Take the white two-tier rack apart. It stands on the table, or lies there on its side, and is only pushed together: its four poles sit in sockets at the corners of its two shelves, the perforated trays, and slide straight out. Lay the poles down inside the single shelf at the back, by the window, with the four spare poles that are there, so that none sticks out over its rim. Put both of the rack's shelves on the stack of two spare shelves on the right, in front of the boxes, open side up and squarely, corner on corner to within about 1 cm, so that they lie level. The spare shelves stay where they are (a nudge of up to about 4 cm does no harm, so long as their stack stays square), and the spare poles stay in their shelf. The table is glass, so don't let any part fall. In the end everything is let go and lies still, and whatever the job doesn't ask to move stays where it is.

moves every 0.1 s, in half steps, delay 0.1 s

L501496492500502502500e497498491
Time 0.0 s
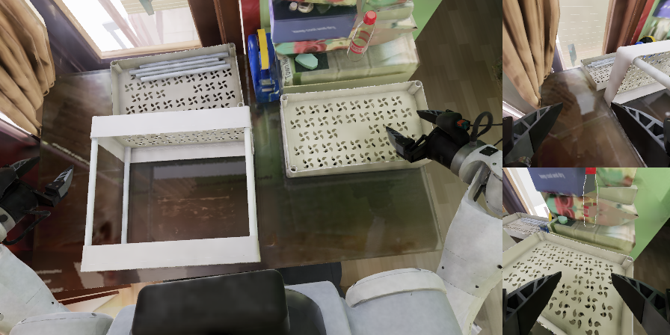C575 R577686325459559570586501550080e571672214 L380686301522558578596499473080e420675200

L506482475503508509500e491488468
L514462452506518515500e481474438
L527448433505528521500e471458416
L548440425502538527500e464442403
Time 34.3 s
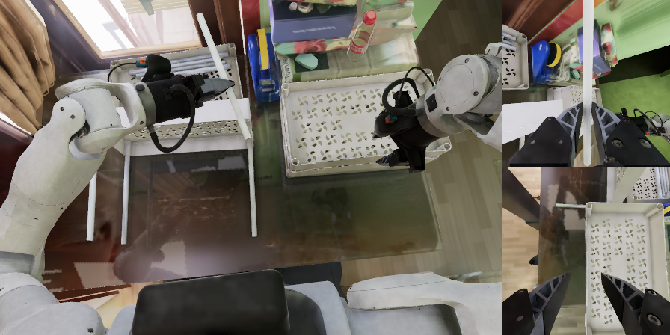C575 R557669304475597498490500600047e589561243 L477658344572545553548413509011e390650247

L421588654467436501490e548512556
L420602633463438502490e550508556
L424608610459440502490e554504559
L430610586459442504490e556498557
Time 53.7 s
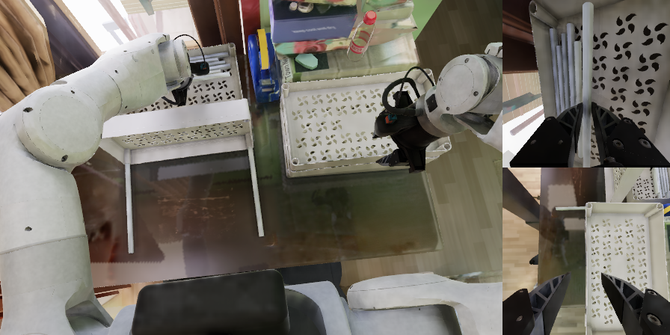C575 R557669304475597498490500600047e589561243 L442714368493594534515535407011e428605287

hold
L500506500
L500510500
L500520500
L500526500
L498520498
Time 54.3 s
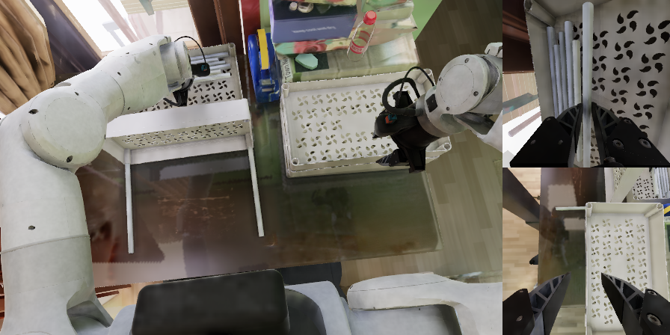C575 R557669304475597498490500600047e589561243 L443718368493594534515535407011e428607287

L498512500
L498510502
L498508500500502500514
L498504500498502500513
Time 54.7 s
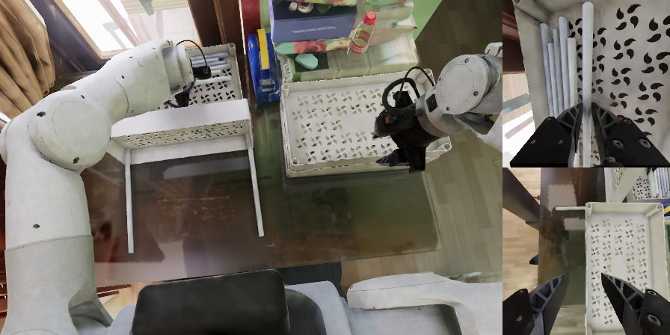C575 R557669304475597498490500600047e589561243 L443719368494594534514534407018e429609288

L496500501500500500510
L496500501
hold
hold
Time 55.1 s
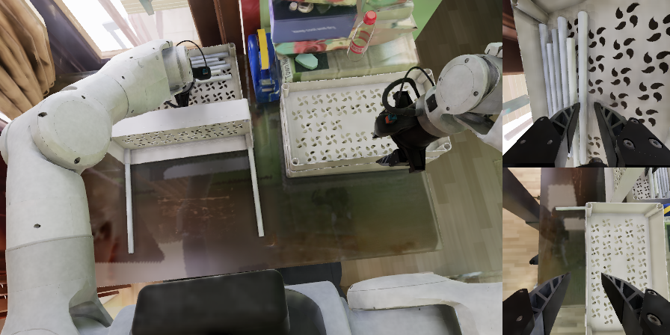C575 R557669304475597498490500600047e589561243 L443719368494594534514534407023e428608287

L498488500
L498476498
L498468498
L500468498
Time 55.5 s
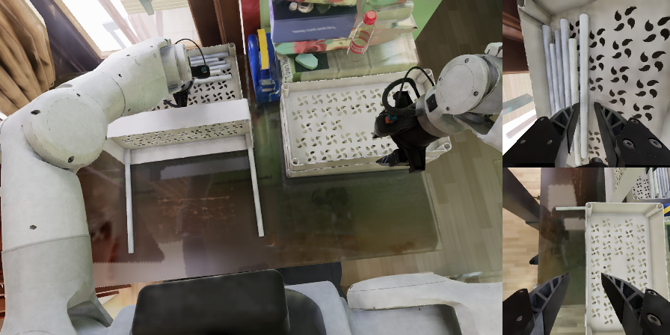C575 R557669304475597498490500600047e589561243 L442715367494594534514534407023e428605287

L502480500
L504480499500500500525
L503476496498500500525
L504468499500500500514
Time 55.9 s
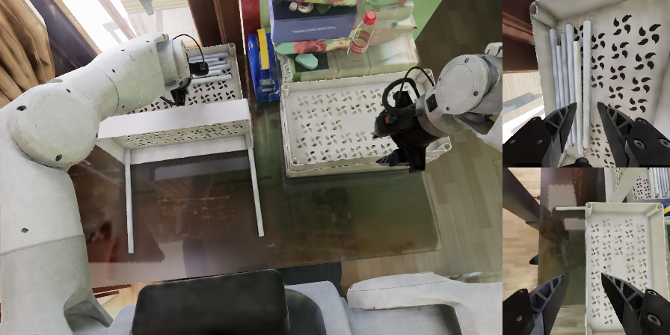C575 R557669304475597498490500600047e589561243 L442711367493594533514534407046e427602287

L502476498
L504490499
hold
hold
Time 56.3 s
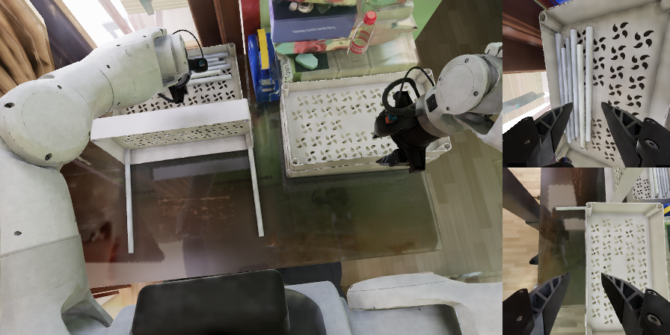C575 R557669304475597498490500600047e589561243 L442708367493594534514534407047e426598286

hold
L495494503502502500500e498496500
L474482514509510509500e497482495
L443464526519520521500e493466493
L420446530524530528500e488448486
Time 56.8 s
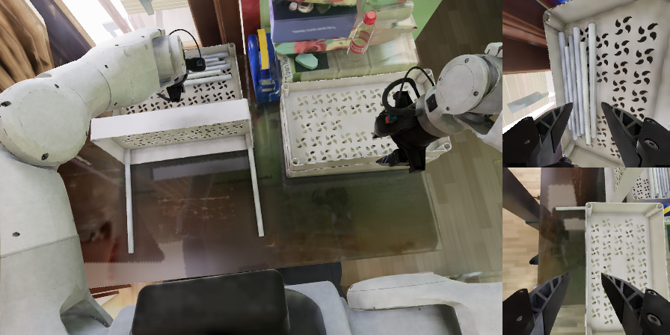C575 R557669304475597498490500600047e589561243 L435703371489589544500544410047e425593285

L405430526525538532500e485434479
L397418512527542533500e484422471
L394412490524544530500e482414461
L395412459516542527500e481410451
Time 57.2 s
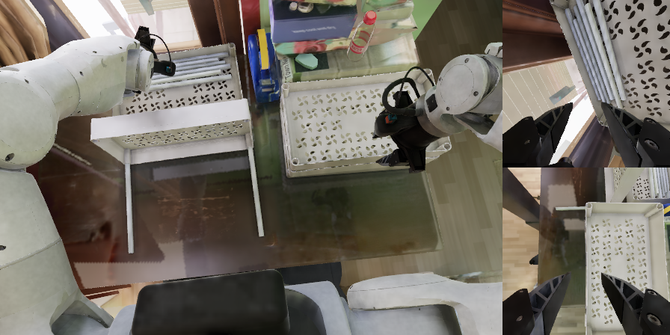C575 R557669304475597498490500600047e589561243 L419689373488577562466555424047e422580279

L402416428511540518500e483408441
L415426396507536507500e483410430
L428436365501526496500e484416423
L453442347499520484500e485422417
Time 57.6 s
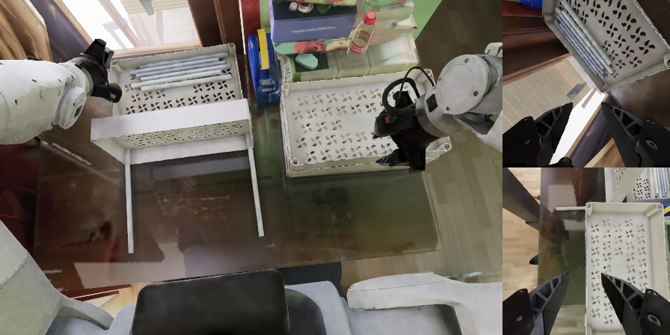C575 R557669304475597498490500600047e589561243 L404674353503573568444558441047e419563266

L478446343498512475500e487432415
L502450346499504467500e489442415
L524450362502502464500e490452420
L533454382502498464500e491464426
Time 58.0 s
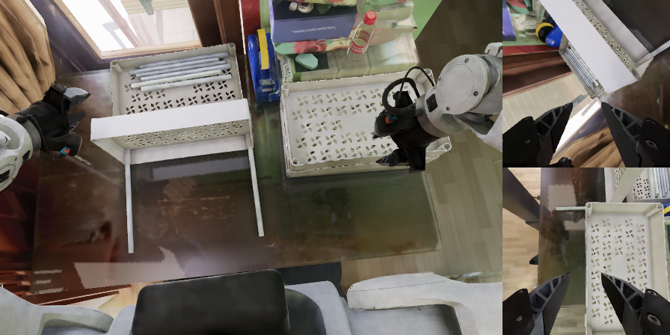C575 R557669304475597498490500600047e589561243 L405663322525570567453569445047e416551251

L535460408503496466500e493474438
L531468434504494472500e495482455
L518482462502496484500e498490473
L506492485501498494500e500496490
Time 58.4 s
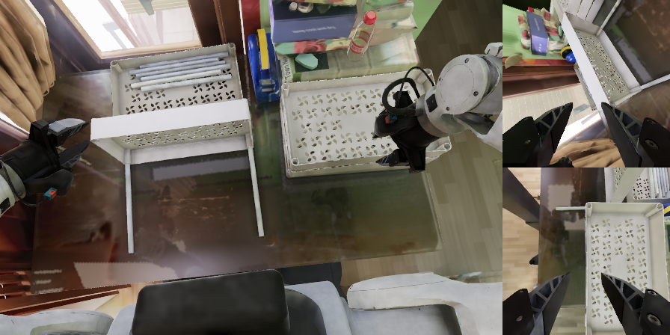C575 R557669304475597498490500600047e589561243 L412657308536562569469578446047e415547241

L501498496
hold
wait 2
L504506501500502500500e497504506
L522522503498508498500e485514518
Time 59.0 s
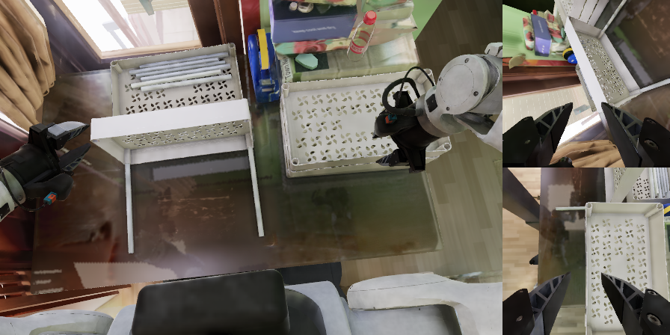C575 R557669304475597498490500600047e589561243 L412657308536562570470579446047e414548241

L550544506499514494500e466528533
L574560505502520488500e452546547
L597570501502524484500e441562556
L609570499507524481500e434578557
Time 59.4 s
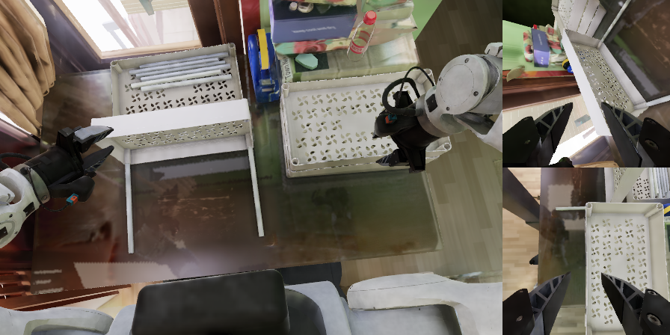C575 R557669304475597498490500600047e589561243 L425667309549558565468581451047e406556248

L618562498512522476500e429596554
L616550496515516472500e426610543
L606534498521508471500e429618529
L587518501525500469500e433622514
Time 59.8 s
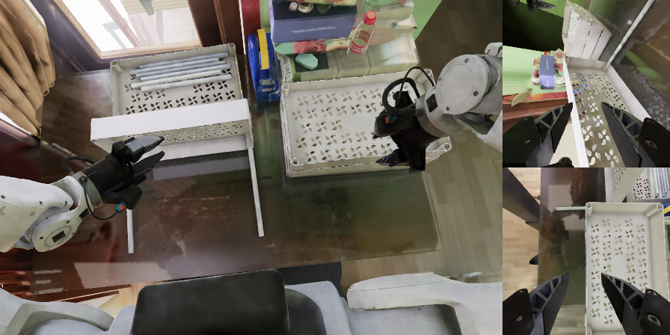C575 R557669304475597498490500600047e589561243 L449677309566539565478592466047e392576256

L562504506527492472500e440620497
L535496510526484478500e447612480
L510492512525480482500e454600469
L488490512524476488500e462586460
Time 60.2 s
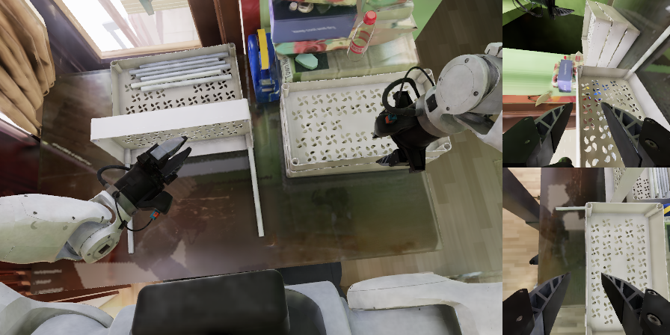C575 R557669304475597498490500600047e589561243 L456675312562511578497599488047e380599253

L472492510521476493500e470570457
L469492507519478497500e478552460
L471496506514482500500e485536469
L482498501506490501500e491520480
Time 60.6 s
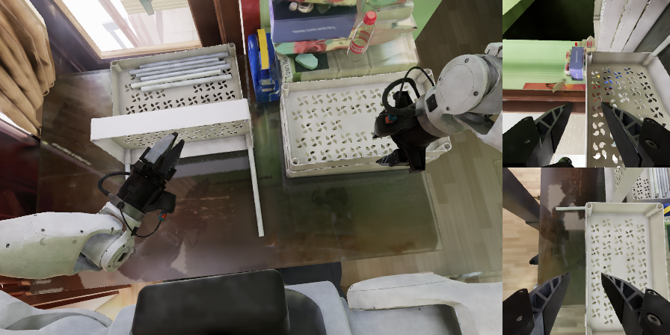C575 R557669304475597498490500600047e589561243 L451674313551501586500600499047e376609247

L492500501e495506491
hold
hold
hold
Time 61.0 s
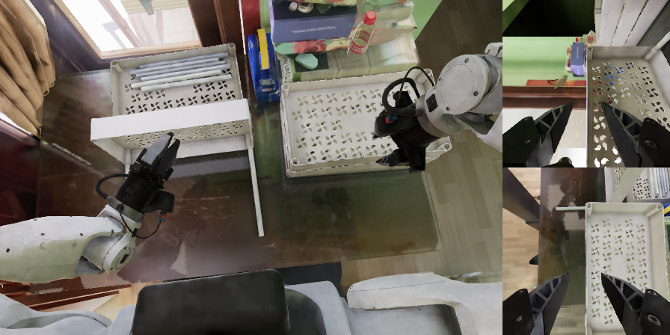C575 R557669304475597498490500600047e589561243 L450674313549500587500600500047e375611245

hold
L498500512500500500477
L496500524500500500477
L495500530502500500487
L498498528
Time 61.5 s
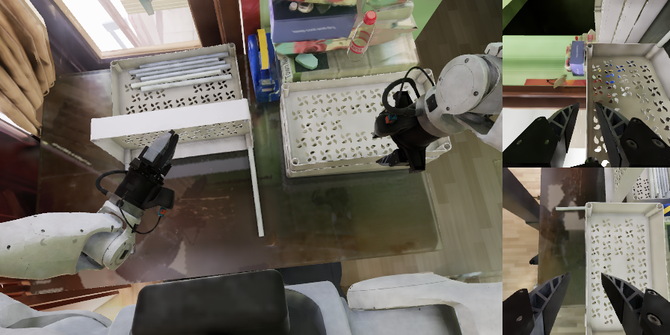C575 R557669304475597498490500600047e589561243 L449674317549500587500600500025e375610246

L498500524
L498500516
L498500514
L497500518
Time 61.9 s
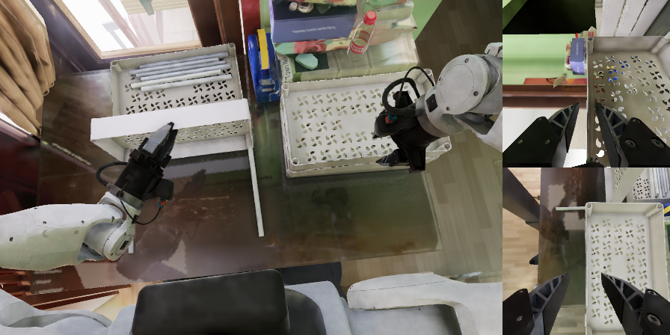C575 R557669304475597498490500600047e589561243 L449674321549500587500600500025e376610248

L497500520
L498500514
L498500512
L498500512
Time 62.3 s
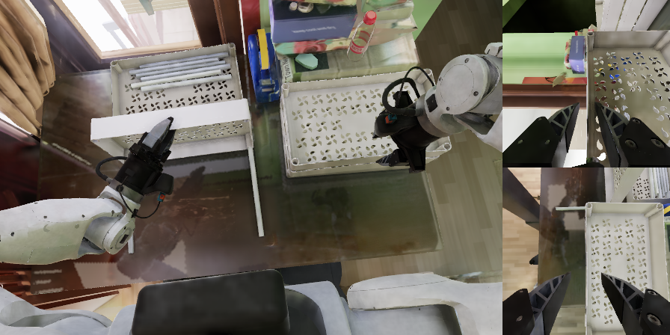C575 R557669304475597498490500600047e589561243 L449674323549500587500600500025e377610249

L499500508500500500475
L499500504500500500475
L500500502500500500488
hold
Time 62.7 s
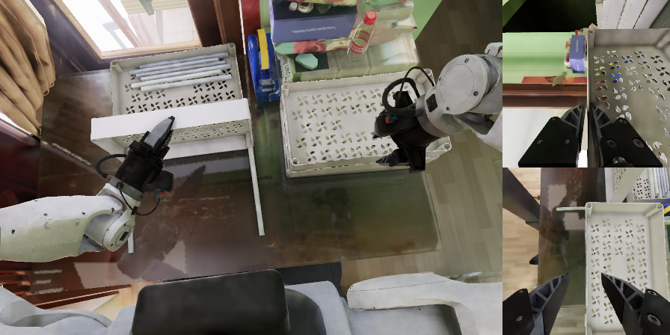C575 R557669304475597498490500600047e589561243 L449673324549500587500600501004e377610249

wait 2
L500494500
L500486500
L500476498
L502466498
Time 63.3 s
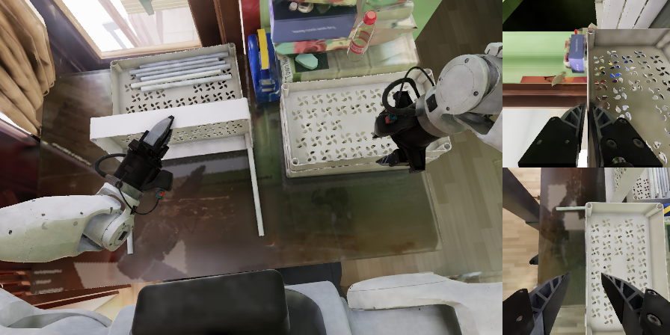C575 R557669304475597498490500600047e589561243 L448672324549501587499600499004e376609248

L502470500
L502482500
L502492498
L502494498
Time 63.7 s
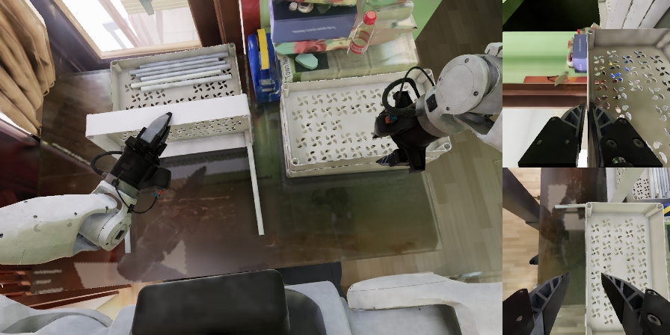C575 R557669304475597498490500600047e589561243 L448669324549501587499600500004e375607246

L502494498
L502494498
L500496498
hold
hold
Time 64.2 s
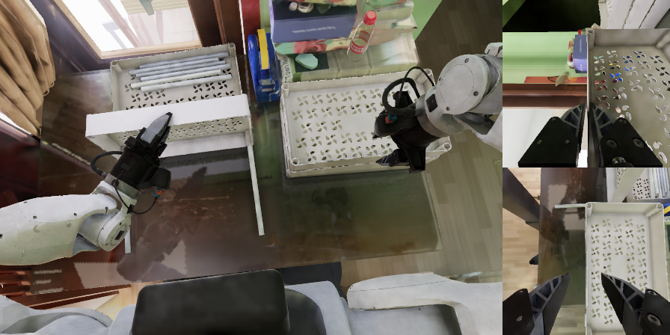C575 R557669304475597498490500600047e589561243 L448668324549500587500600500004e376605246

hold
L501498508498500500496e502496502
L502496529490498500496e505484507
L504490555482496501496e508468513
L509474570478496501496e513454518
L517462575474498500496e517442519
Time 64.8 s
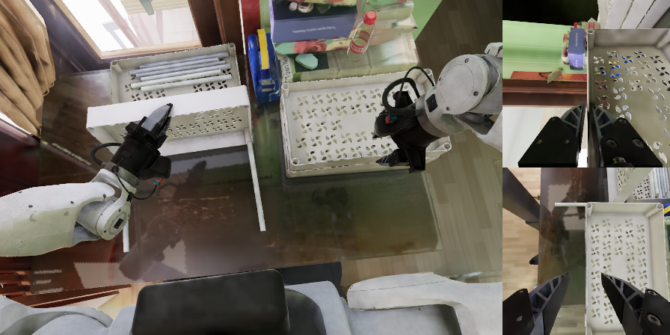C575 R557669304475597498490500600047e589561243 L448668333546513588500599485004e377600248

L528448569472502500496e522432514
L540434555470504499496e525424508
L549426536470506497496e526420500
L556420515472510498496e528422492
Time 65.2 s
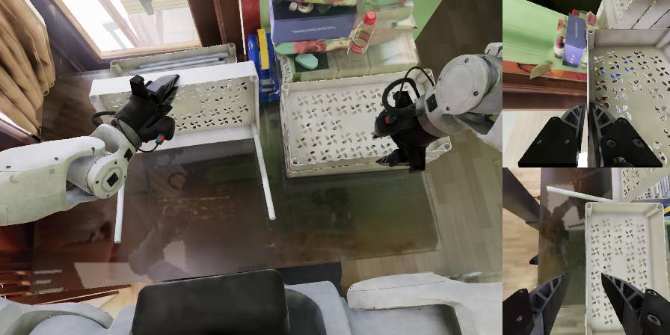C575 R557669304475597498490500600047e589561243 L455659344548534581501592460004e381587250

L557424499474514498496e526428486
L552430488480514499496e525438484
L541444486486510500496e521454485
L526464490492506499496e512472490
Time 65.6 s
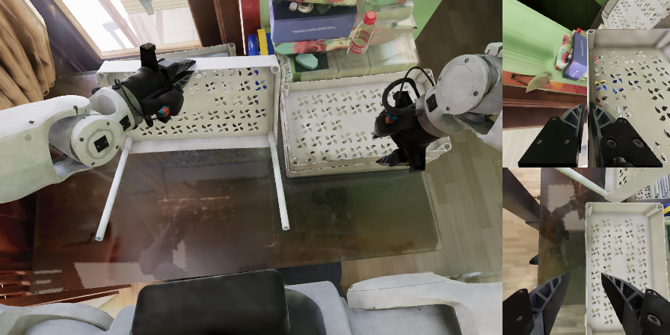C575 R557669304475597498490500600047e589561243 L466647341555547569498583445004e386575248

L511482496e505488495
L502496498
hold
hold
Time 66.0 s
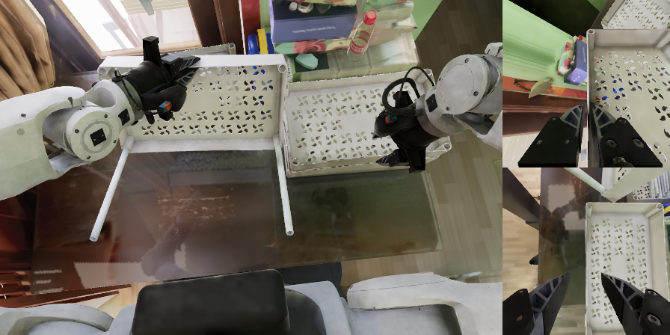C575 R557669304475597498490500600047e589561243 L467645341556547568498583444004e387573248

hold
L495514503494498501496e503502507
L484554510482496501496e508508524
L469600515463492502496e515518545
L460642512447488502496e521532562
L463662502441488499496e527548575
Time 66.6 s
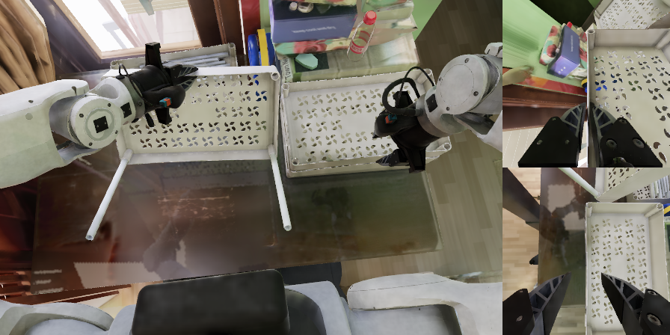C575 R557669304475597498490500600047e589561243 L461668342552567553501562421004e391578257

L472672485436488496496e532562580
L486668472434490492496e534574578
L502652462439492488496e538582571
L513632457447494488496e535584558
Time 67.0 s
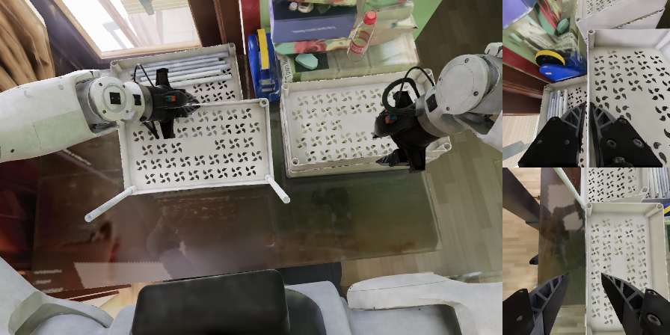C575 R557669304475597498490500600047e589561243 L459700335554581522510520403004e397591270

L521606459458496485496e533578546
L522576465468498487496e526562530
L514546478481500493496e516540517
L507518493494500497496e507516507
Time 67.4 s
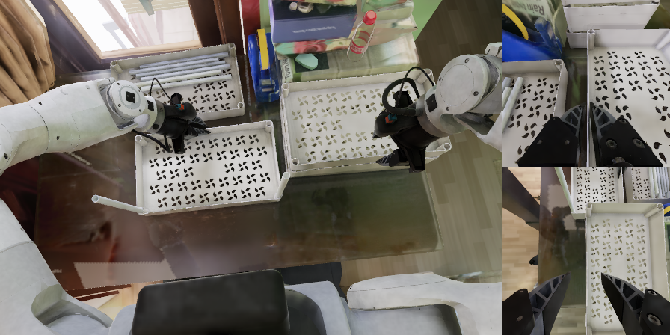C575 R557669304475597498490500600047e589561243 L462713329560580507512500401004e402601277

L504502501
hold
hold
hold
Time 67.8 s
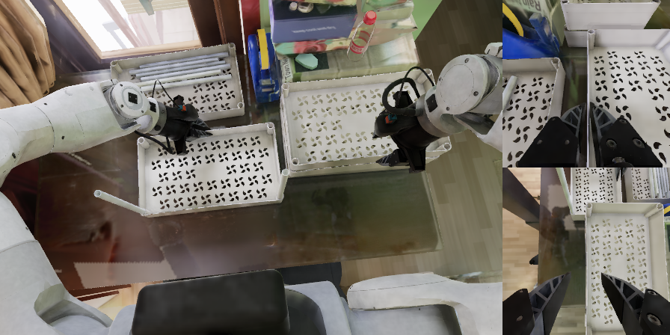C575 R557669304475597498490500600047e589561243 L463714329560579507512500401004e403603277

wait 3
L500512500
L500522500
L501520496
L500514498
L500512500
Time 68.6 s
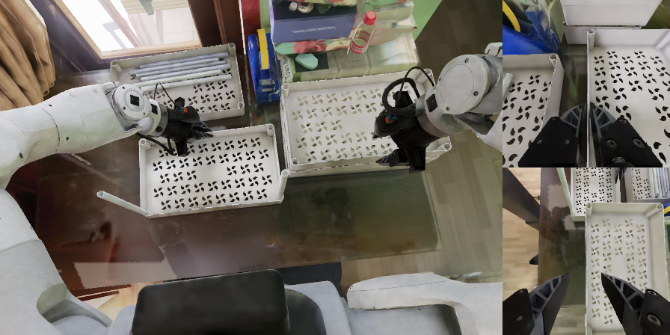C575 R557669304475597498490500600047e589561243 L463716329560579507512500401004e403604278

L500508498500500500520
L500504498500500500520
L500502498500500500514
hold
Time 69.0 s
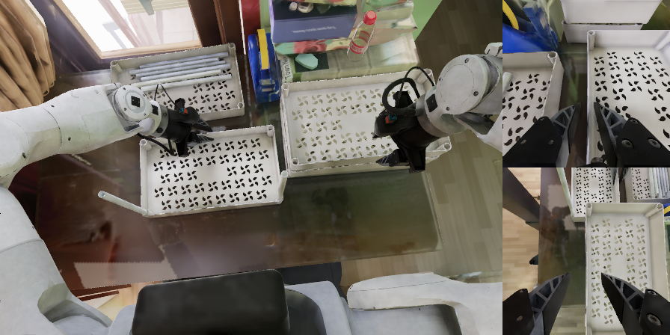C575 R557669304475597498490500600047e589561243 L463717329560579507512500401023e403604278

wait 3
L500490500
L500478500
L500468502
L500468502
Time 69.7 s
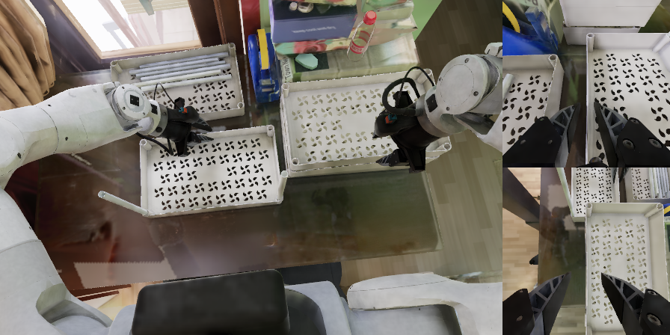C575 R557669304475597498490500600047e589561243 L463714329560579507512500401023e402603277

L500470502500498500525
L500470502500498500525
L500468502500500500514
L500478502
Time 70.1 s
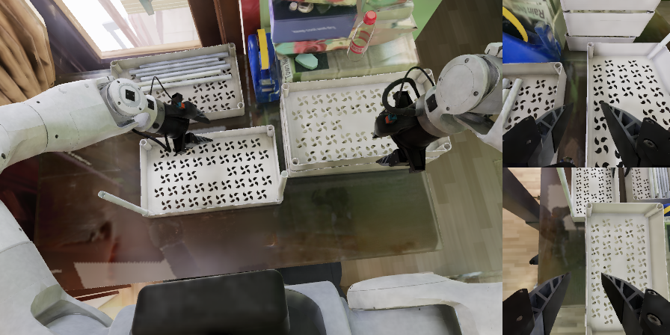C575 R557669304475597498490500600047e589561243 L463708329560579507512500401047e401599276

L500490502
hold
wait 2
L490492496e493494495
L461476488497502495500e481482481
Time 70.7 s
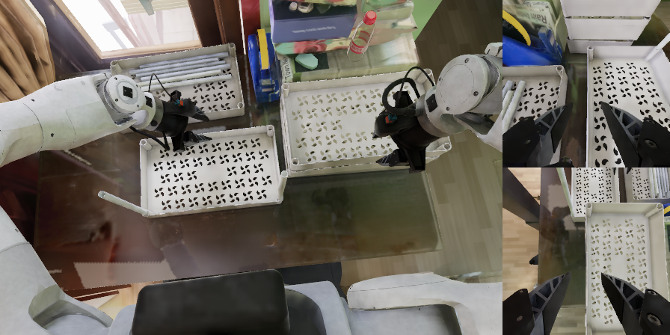C575 R557669304475597498490500600047e589561243 L462706329561579507512499401047e399596274

L423456474494502489500e463468464
L393436459494502485500e448458443
L380420437495504481500e439454426
L379410416494506475500e437458411
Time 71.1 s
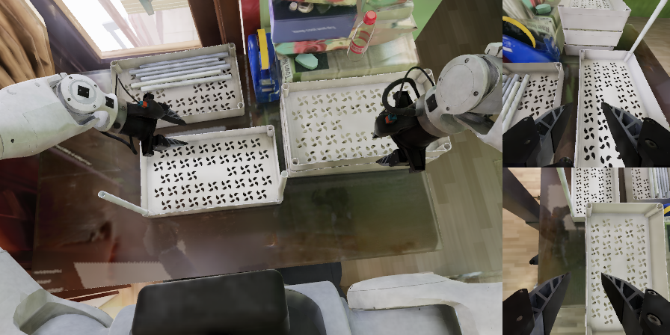C575 R557669304475597498490500600047e589561243 L441691316572569499506492400047e389590261

L386410399496508471500e438468401
L402418388503512470500e441482396
L423430381505514468500e449494399
L445446386509514469500e460506409
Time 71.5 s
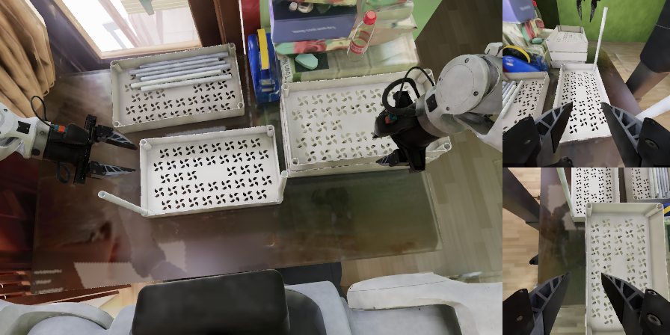C575 R557669304475597498490500600047e589561243 L424676295584553492495492400047e379586245

L461464399510514473500e469512424
L478478424509512479500e478516444
L489490456506506489500e489512468
L496496485e496504487
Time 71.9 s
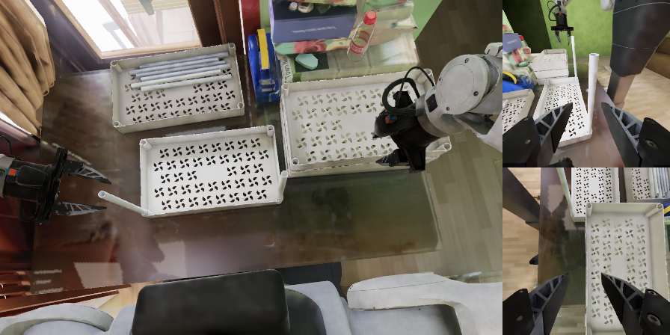C575 R557669304475597498490500600047e589561243 L419671278590541487486500401047e374588233

L498500498
hold
hold
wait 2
L510504498500500500483
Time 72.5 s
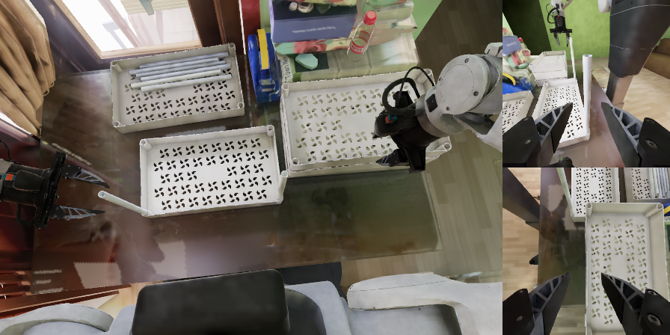C575 R557669304475597498490500600047e589561243 L419671278590541487486500401044e374588232

L521510497500500500483
L527512494500502500490
L526512492e491520482
L527510494e487524478
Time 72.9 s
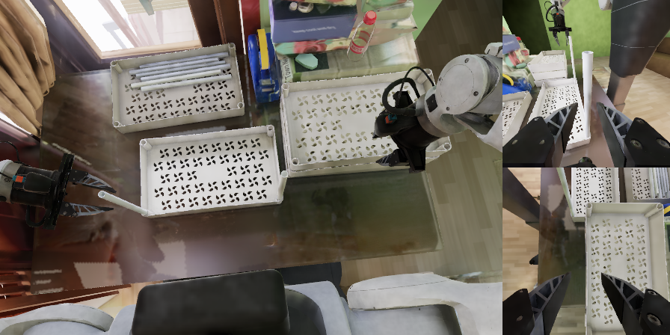C575 R557669304475597498490500600047e589561243 L423674277590542486485499401031e374589232

L528506500
L518504499
L510504498
L510504500e494514489
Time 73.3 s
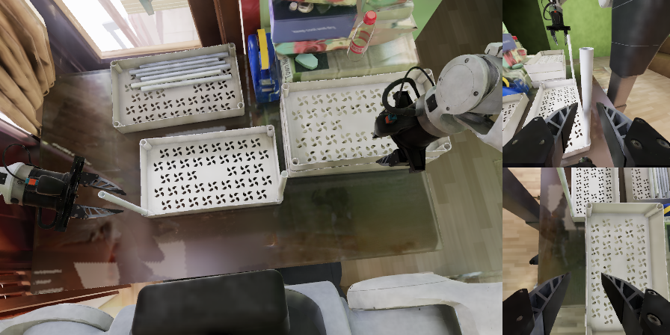C575 R557669304475597498490500600047e589561243 L427675277590541487485501401031e372592229

L506502499498500500478e494514487
L504498499500500498478
L502500500500500500489
hold
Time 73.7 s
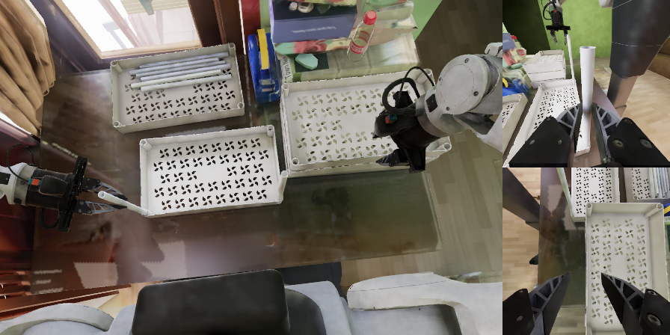C575 R557669304475597498490500600047e589561243 L428675277590540486485500401012e372593228

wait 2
L500488500
L500476500
L500470500
L500470500
